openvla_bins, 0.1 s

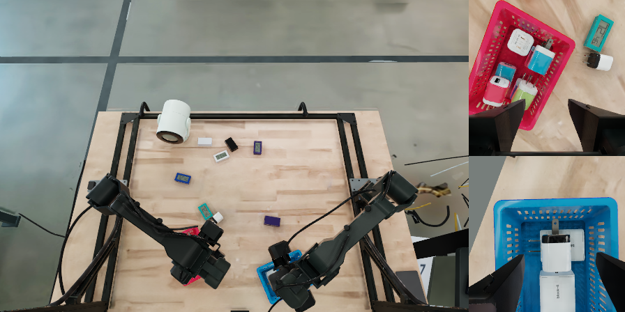R 142 378 859, -32 52 79, -38 -84 39, 53. L -105 296 885, 6 25 97, 59 -79 17, 53. Camera 1027, 0 -43 -91

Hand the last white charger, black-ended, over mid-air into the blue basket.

128 128 128 128 128 128 171 128 124 129 127 129 113 171
